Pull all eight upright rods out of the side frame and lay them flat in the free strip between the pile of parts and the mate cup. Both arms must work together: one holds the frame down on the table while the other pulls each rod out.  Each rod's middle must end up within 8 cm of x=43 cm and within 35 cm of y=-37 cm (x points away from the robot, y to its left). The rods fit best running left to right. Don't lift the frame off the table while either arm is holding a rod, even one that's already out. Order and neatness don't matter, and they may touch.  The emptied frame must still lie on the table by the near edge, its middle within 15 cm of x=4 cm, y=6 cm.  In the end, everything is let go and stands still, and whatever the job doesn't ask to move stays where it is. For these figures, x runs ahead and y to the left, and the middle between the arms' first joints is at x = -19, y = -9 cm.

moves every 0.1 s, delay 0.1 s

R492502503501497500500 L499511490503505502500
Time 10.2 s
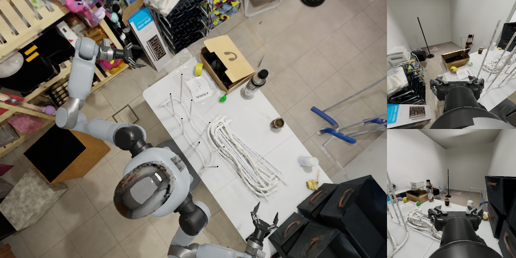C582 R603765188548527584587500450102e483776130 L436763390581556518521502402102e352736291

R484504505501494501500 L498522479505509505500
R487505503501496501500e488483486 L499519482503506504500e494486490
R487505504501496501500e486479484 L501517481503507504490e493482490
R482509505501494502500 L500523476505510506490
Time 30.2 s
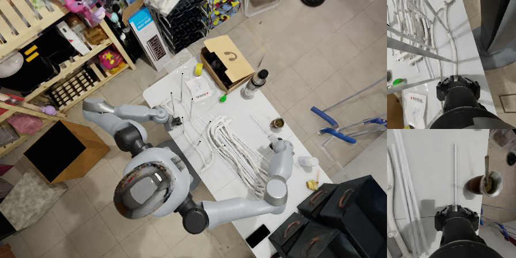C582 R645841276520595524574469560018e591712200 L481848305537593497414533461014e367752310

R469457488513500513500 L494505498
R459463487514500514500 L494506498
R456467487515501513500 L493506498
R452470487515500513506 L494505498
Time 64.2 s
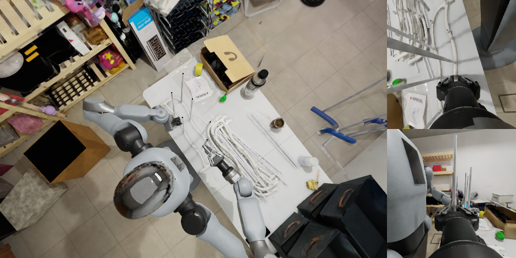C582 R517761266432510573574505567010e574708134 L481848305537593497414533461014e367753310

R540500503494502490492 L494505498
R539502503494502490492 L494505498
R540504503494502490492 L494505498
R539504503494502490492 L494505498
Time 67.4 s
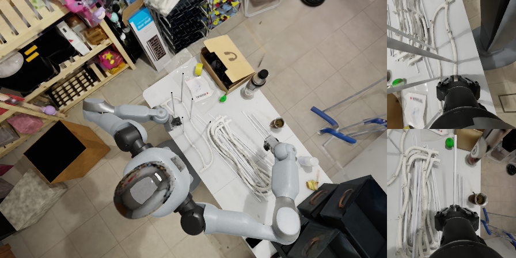C582 R622816275509597524576478561010e590694186 L481848305537593497414533461014e367753310

R520531505494501492492 L494505498
R519531504493501492492 L494505498
R518532503495501495492 L494505498
R517533503 L494505498
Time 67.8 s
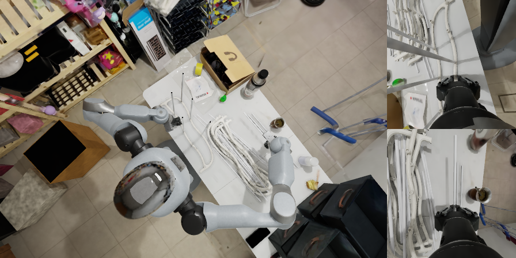C582 R629828277519597516574475562010e591700197 L481848305537593497414533461014e367753310

R518531501 L494505498
R512520500 L494505498
R508516501 L494505498
R507516502 L494505498
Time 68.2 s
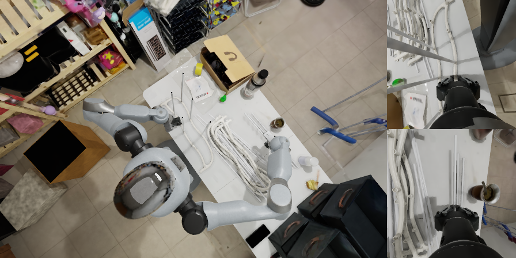C582 R634837277519597515575475562010e591708202 L481848305537593497414533461014e367753310

R506517501 L494505498
R505513502 L494505498
R505510502 L494505498
R504508502 L494505498
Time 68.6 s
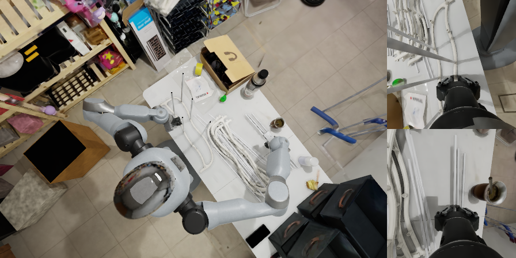C582 R635843277519597515575476562010e590711204 L481848305537593497414533461014e367753310

R503507502e498501509 L494505498
R502506503e498499509 L494505498
R503505501 L494505498
R504504501 L494505498
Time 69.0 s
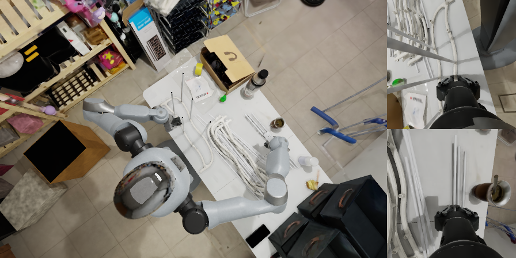C582 R636845277519597515575475562010e590713207 L481848305537593497414533461014e367753310

R502506501 L494505498
R501504501 L494505498
R501502501501500500514 L494505498
R501500502501500500510e499497504 L494505498
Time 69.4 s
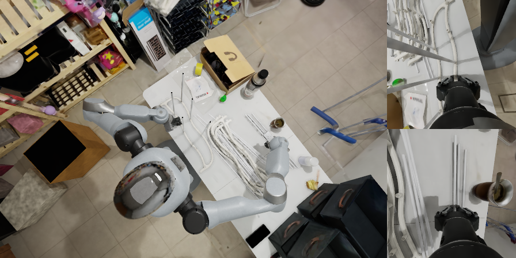C582 R637847277519597516574475562010e590713208 L481848305537593497414533461014e367753310

R501500501500500500507e499497505 L494505498
R502499501 L494505498
L494505498
L494505498
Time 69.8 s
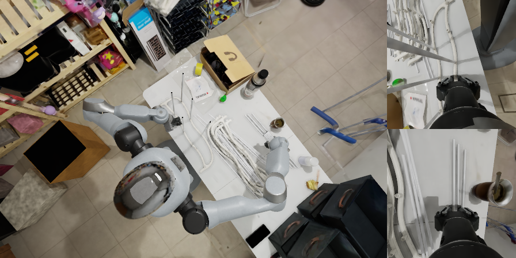C582 R637847278519597516575475562018e590711206 L481848305537593497414533461014e367753310

L494505498
L494505498
L494505498
L494505498
L494505498
L494505498
L494505498
L494505498
L494505498
L494505498
L494505498
L494505498
L494505498
L494505498
R494483497503499503500 L494505498
R489466495507499507500 L494505498
R481456495511499511500 L494505498
R471456497513498514500 L494505498
R460463499513498515500 L494505498
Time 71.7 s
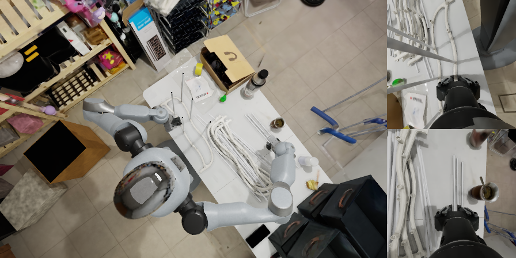C582 R629832276504596529576478561018e591704194 L481848305537593497414533461014e367753310

R457468501513498515500 L494505498
R452470502513498515506 L494505498
R454470501513498514506 L494505498
R453470501513498515509 L494505498
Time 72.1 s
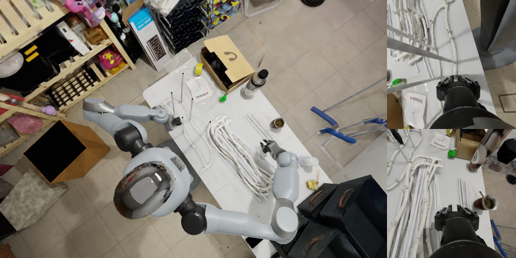C582 R611820276484588546578483560023e591701178 L481848305537593497414533461014e367753310

R453470501513498515506 L494505498
R454470502513498515508 L494505498
R454470502513498515506 L494505498
R455471501513498514508e493513469 L494505498
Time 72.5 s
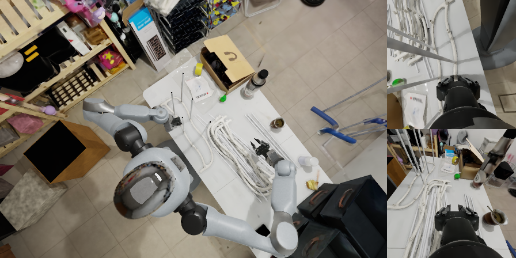C582 R592807277465572560579489560032e589703164 L481848305537593497414533461014e367753310

R454472500513498514506e492514471 L494505498
R453471501513498515507 L494505498
R453471500513498515505 L494505498
R453471500513498515506 L494505498
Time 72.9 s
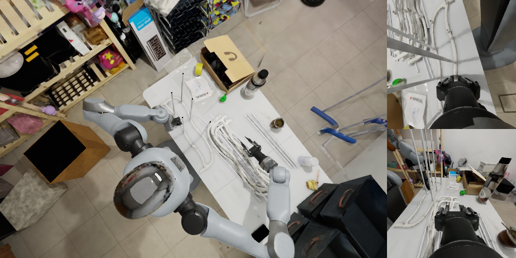C582 R573795277450551570579494561040e586707155 L481848305537593497414533461014e367753310

R453472499513497515500 L494505498
R457478500511497513500 L494505498
R463485499509498511500 L494505498
R466488500508499510500 L494505498
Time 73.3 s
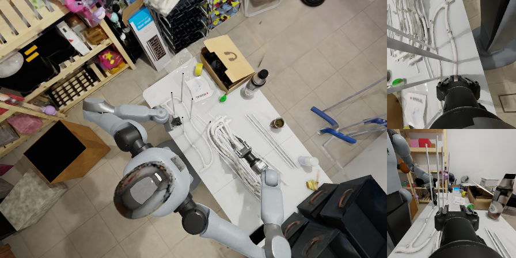C582 R556786277440528574577499563044e585711151 L481848305537593497414533461014e367753310

R466492500508499510500 L494505498
R464495500508499510500 L494505498
R466497500507499510500 L494505498
R478498500504499506500 L494505498
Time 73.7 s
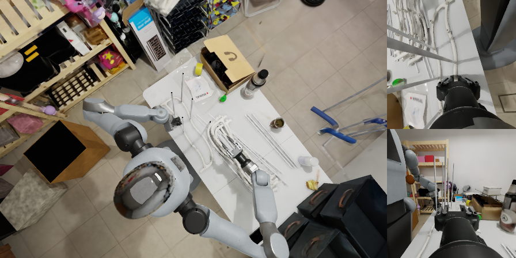C582 R543783277436511576577502564044e585715152 L481848305537593497414533461014e367753310

R483500500503499504500e504502509 L494505498
R484499501503500503500e504501509 L494505498
R482501499502499503500 L494505498
R485499500502499503500 L494505498
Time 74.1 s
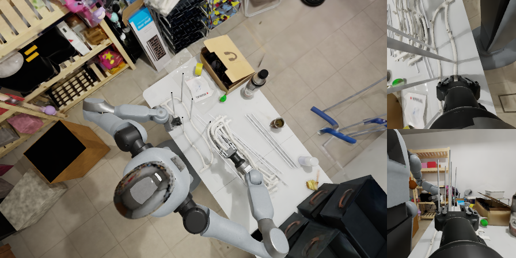C582 R536783277435505576576502565044e586717155 L481848305537593497414533461014e367753310

R488500500 L494505498
R491500500501500502500 L494505498
R493500500 L494505498
R493501500501500502500 L494505498
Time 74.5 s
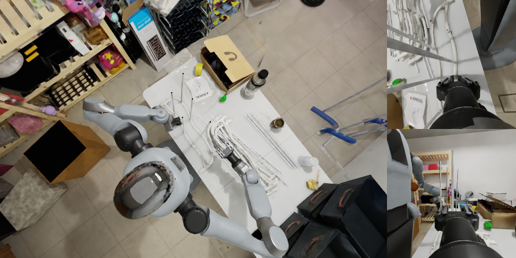C582 R533783277435502576576503565044e587719156 L481848305537593497414533461014e367753310

R493499500 L494505498
R494500500 L494505498
R494499500501500501500 L494505498
R496500500 L494505498
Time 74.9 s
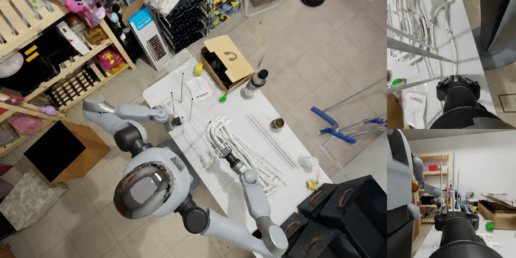C582 R530783277434500575575504566044e587719157 L481848305537593497414533461014e367753310

R498500500 L494505498
L494505498
L494505498
L494505498
L494505498
L494505498
L494505498
L494505498
L494505498
L494505498
L494505498
L494505498
L494505498
R490500512500500500491 L494505498
R481499524500500500491 L494505498
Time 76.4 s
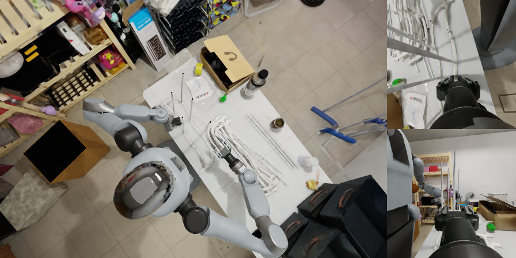C582 R529783279435500576576504565042e587720159 L481848305537593497414533461014e367753310

R483498516500498501494 L494505498
R484498516500498501491 L494505498
R481500523500500500493 L494505498
R483498516500499500495 L494505498
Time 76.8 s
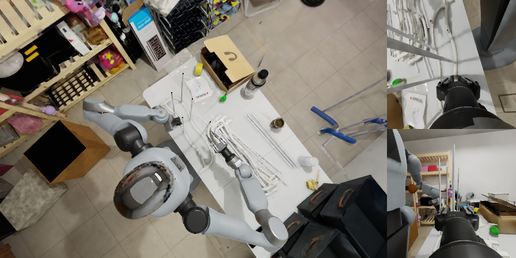C582 R522783288435500576576504565030e589722165 L481848305537593497414533461014e367753310

R488499508500499500490 L494505498
R493501509500500500491 L494505498
R493500507500499500474e503498513 L494505498
R497500502500499500478e502496508 L494505498
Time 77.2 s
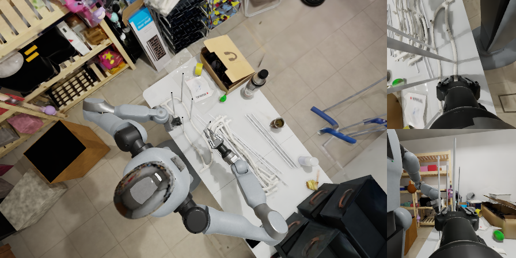C582 R518782291434499575575504566012e590723170 L481848305537593497414533461014e367753310

R500501500500500500489 L494505498
R501501500500500500492 L494505498
R501501500500500500492 L494505498
R500501500500500500492 L494505498
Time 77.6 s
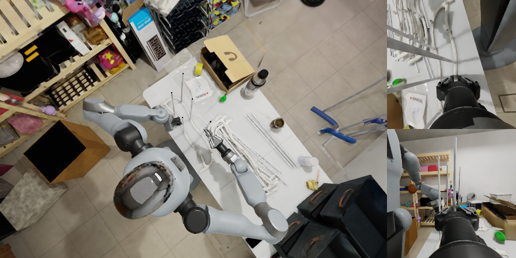C582 R518782291434499575575504566010e590722171 L481848305537593497414533461014e367753310

R501497500 L494505498
R501493500 L494505498
R501479500 L494505498
R501466501 L494505498
R500446502 L494506499
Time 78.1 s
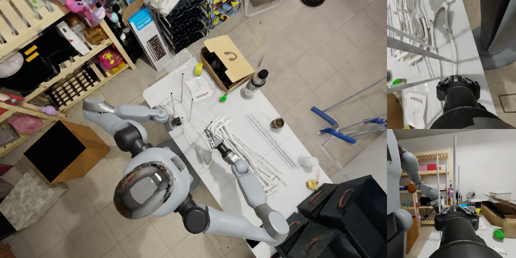C582 R519777291434500575575506566010e590719169 L481848305537593497414533461014e367753310

R500438502 L494505498
R501461500 L494505498
R499485499 L494505498
L494505498
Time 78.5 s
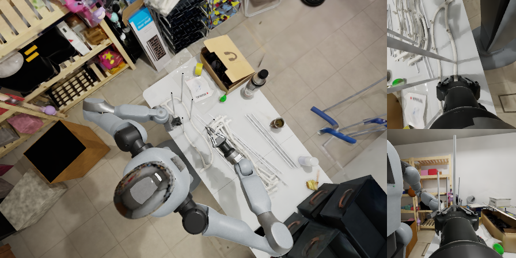C582 R519761292434499575575504566010e589712163 L481848305537593497414533461014e367753310

L494505498
L494505498
L494505498
L494505498
L494505498
L494505498
L494505498
L494505498
L494505498
L494505498
R515498497497501497492 L494505498
R529496494495501494492 L494505498
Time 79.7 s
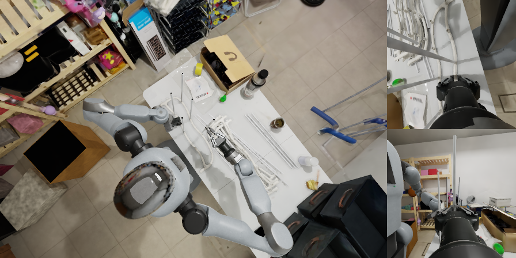C582 R520762290434502575575505566010e588710161 L481848305537593497414533461014e367753310

R531494497497502495492 L494505498
R532498498495502493492 L494505498
R535502496492501491492 L494505498
R539499497493502491492 L494505498
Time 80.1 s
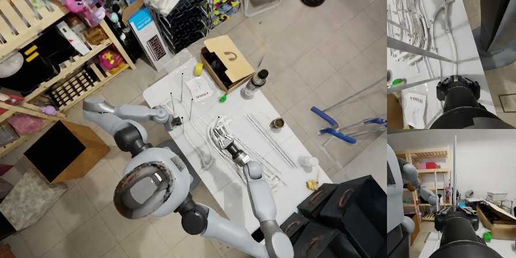C582 R533761288435515575576503565010e586705155 L481848305537593497414533461014e367753310

R538503497493502491492 L494505498
R538506497492502490492 L494505498
R537507497492502490492e496494493 L494505498
R537507498493502490492e497495496 L494505498
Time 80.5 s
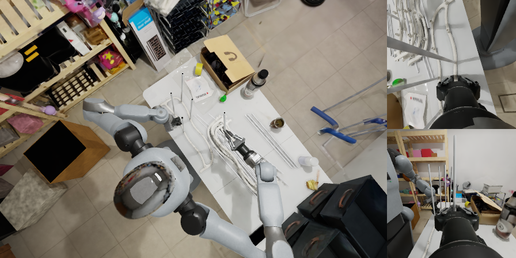C582 R547764286440533573577501564010e584701152 L481848305537593497414533461014e367753310

R537508498493502490492 L494505498
R536509499493502491492 L494505498
R535511499492502491492 L494505498
R535514498492502490492 L494505498
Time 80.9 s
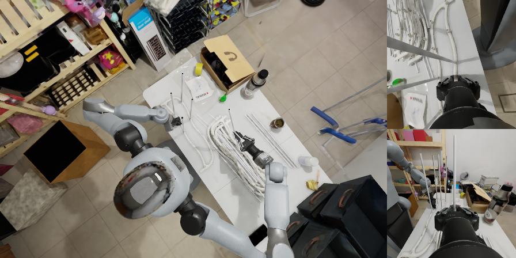C582 R561769285447549569579497562010e584698152 L481848305537593497414533461014e367753310

R534513498493501490492 L494505498
R533516498492501491492 L494505498
R534517499491502491492 L494505498
R532517499492502491492 L494505498
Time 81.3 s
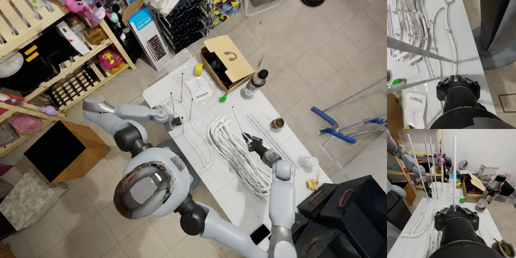C582 R575776284456563564579494561010e584694156 L481848305537593497414533461014e367753310

R531517499492502490492 L494505498
R532520498492501490492 L494505498
R531519499492501491492 L494505498
R530521498492502491492 L494505498
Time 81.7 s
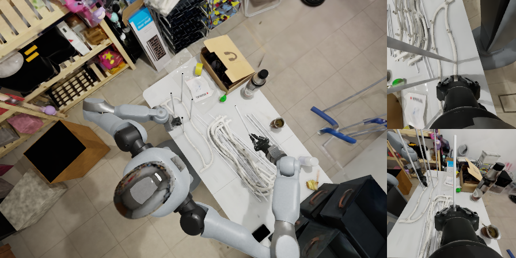C582 R587784282467576556579490560010e586691163 L481848305537593497414533461014e367753310

R529523499492502490492 L494505498
R528523499492501491492 L494505498
R527524499491501491492 L494505498
R528526498491502490492 L494505498
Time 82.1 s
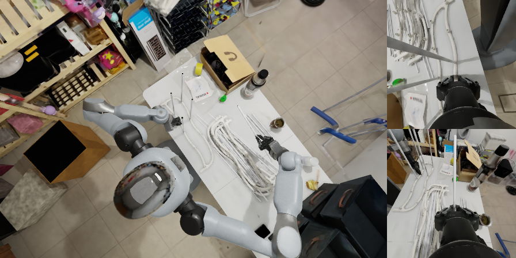C582 R599793281479586547579487560010e587689170 L481848305537593497414533461014e367753310

R525525499492501491492e504503521 L494505498
R524526498492501491492 L494505498
R524527500492502491492 L494505498
R522527500492501491492 L494505498
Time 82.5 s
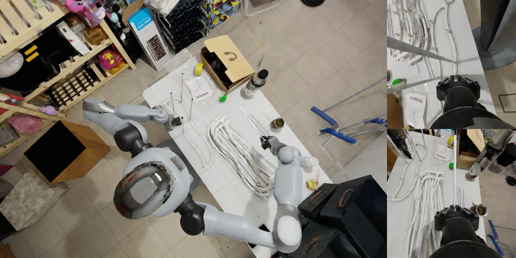C582 R609803281492593537578483560010e589690180 L481848305537593497414533461014e367753310

R521530499491501491492 L494505498
R521531499491501491492 L494505498
R520530499492501491492 L494505498
R519531499492501491492 L494505498
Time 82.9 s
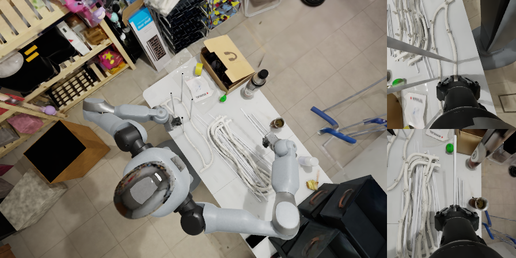C582 R618815280505597525576480561010e589692191 L481848305537593497414533461014e367753310

R518532499491501491492 L494505498
R516532500491501491492 L494505498
R515533500495501494492 L494505498
R514534500 L494505498
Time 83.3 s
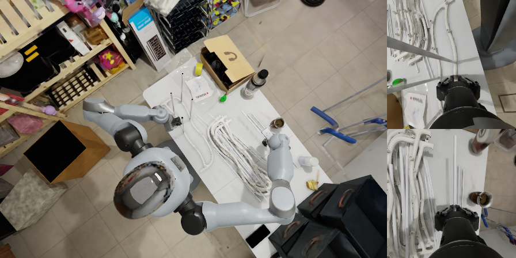C582 R625828280516598515575478563010e589698202 L481848305537593497414533461014e367753310

R514532497 L494505498
R509520499 L494505498
R506516501 L494505498
R506516502 L494505498
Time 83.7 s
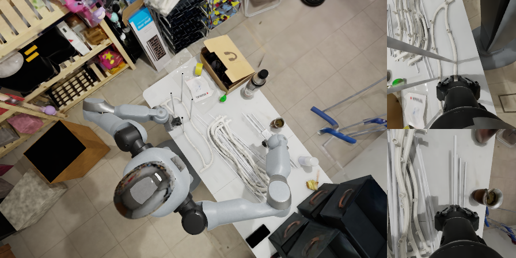C582 R629837279517598514575478562010e590705206 L481848305537593497414533461014e367753310

R505517501 L494505498
R504513501 L494505498
R503510501 L494505498
R503509502 L494505498
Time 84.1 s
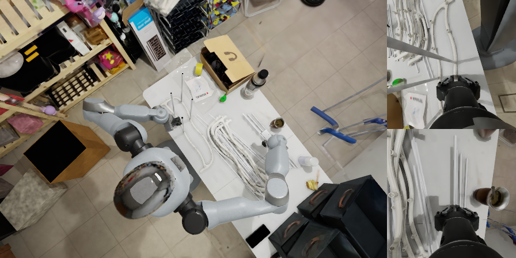C582 R630843278517598514575478562010e590709207 L481848305537593497414533461014e367753310

R502507502 L494505498
R502506502 L494505498
R502505502 L494505498
R501506502e498500508 L494505498
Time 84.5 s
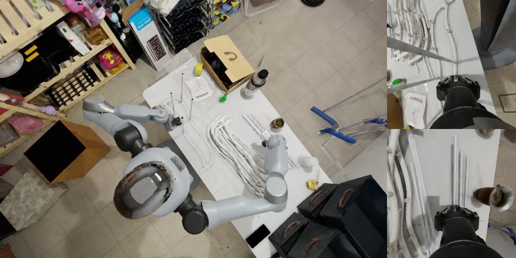C582 R631846278517598514575478562010e589711209 L481848305537593497414533461014e367753310

R501506502e498500509 L494505498
R502503500 L494505498
R502500501500500499514 L494505498
R500500501500500500510 L494505498
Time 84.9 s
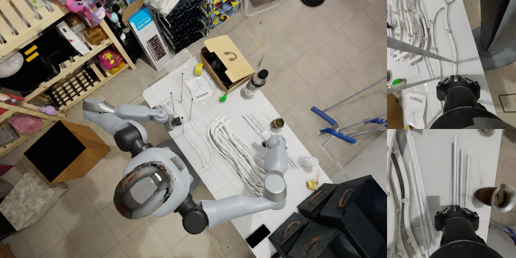C582 R632847278517598514575478562010e589711210 L481848305537593497414533461014e367753310

R500501502500500500507 L494505498
R500501502 L494505498
L494505498
L494505498
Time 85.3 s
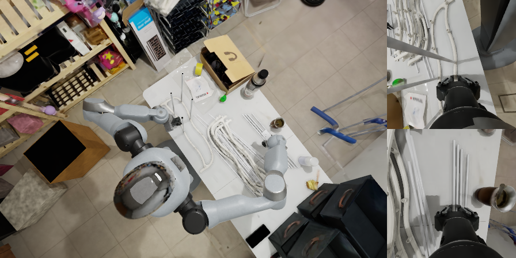C582 R632847279517598514575478562018e589710209 L481848305537593497414533461014e367753310

L494505498
L494505498
L494505498
L494505498
L494505498
L494505498
L494505498
L494505498
L494505498
L494505498
L494505498
L494505498
L494505498
L494505498
R495482498503499503500 L494505498
R490465496505499506500 L494505498
R481454496508499509500 L494505498
R468454499511498512500 L494505498
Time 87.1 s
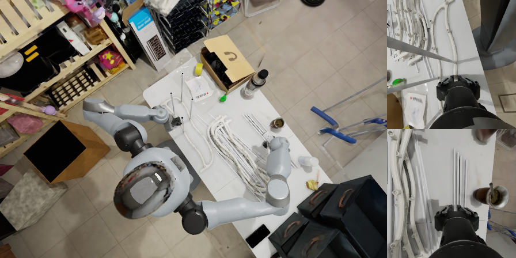C582 R627836278510597520576480562018e590704202 L481848305537593497414533461014e367753310

R457460500512497514500 L494505498
R453465501512497513500 L494505498
R448468503511497513500 L494505498
R448468503511497514500 L494505498
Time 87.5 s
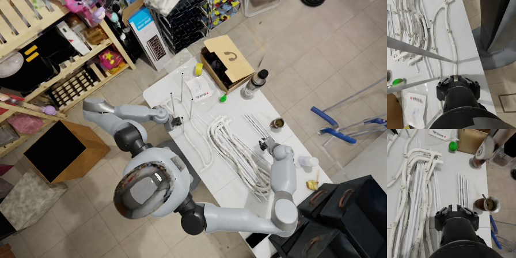C582 R609822278490593536577484562018e590697185 L481848305537593497414533461014e367753310

R449467504512497514508e497501460 L494505498
R450467502512498513508e496504460 L494505498
R449467503512498514510 L494505498
R449467503511497514506 L494505498
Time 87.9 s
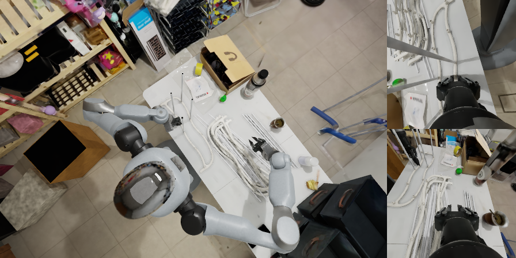C582 R588809279471582550578489562027e589697171 L481848305537593497414533461014e367753310

R451468502511497513508 L494505498
R450468503512497513505 L494505498
R449468502512497513507 L494505498
R449468501511497513505 L494505498
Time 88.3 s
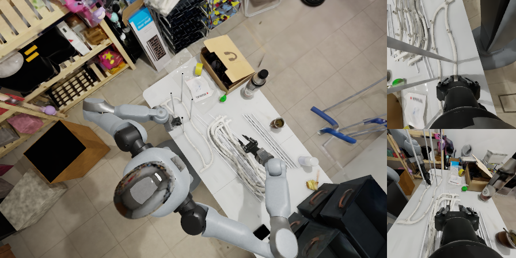C582 R569796281455565561577493563035e587700161 L481848305537593497414533461014e367753310

R456474501509497512506 L494505498
R462480501508498510500 L494505498
R467484500507498508500e497511489 L494505498
R466487500507498508500 L494505498
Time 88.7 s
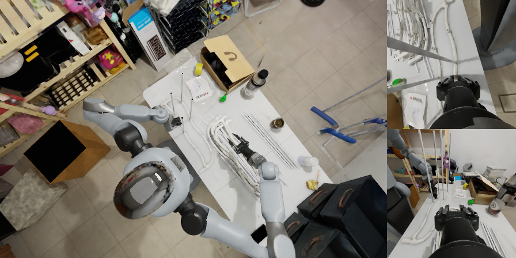C582 R553787281445550567576497565040e586703155 L481848305537593497414533461014e367753310

R464490501508498509500 L494505498
R464493501507498508500 L494505498
R464496500506498508500 L494505498
R463497501507498509500 L494505498
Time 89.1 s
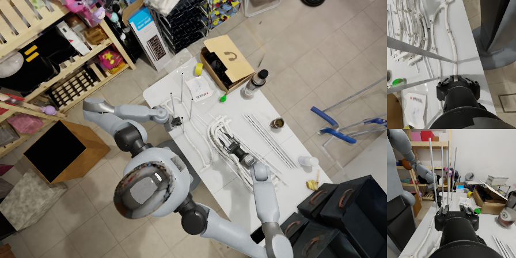C582 R539784282438536570575498567040e586708155 L481848305537593497414533461014e367753310

R464500500506498509500 L494505498
R464500500506498508500 L494505498
R462499501507498508500 L494505498
R463499500506498508500 L494505498
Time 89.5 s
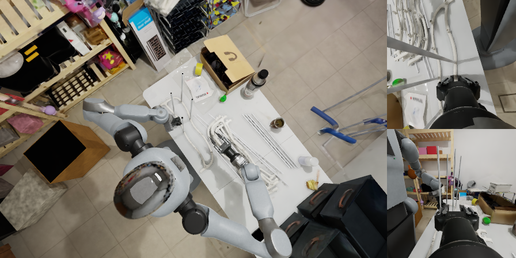C582 R525783283434521572573500568040e588713159 L481848305537593497414533461014e367753310

R463499500506498508500e506511521 L494505498
R464499500507498508500e507512524 L494505498
R465502498505497508500 L494505498
R478502498503498505500 L494505498
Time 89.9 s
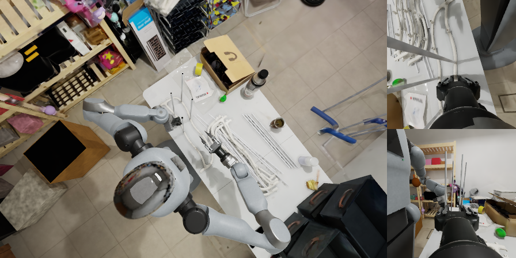C582 R511783283430507571572502570040e589718165 L481848305537593497414533461014e367753310

R483501500502499503500 L494505498
R484499501502500502500 L494505498
R483499500502499502500e502503513 L494505498
R485498500e503501514 L494505498
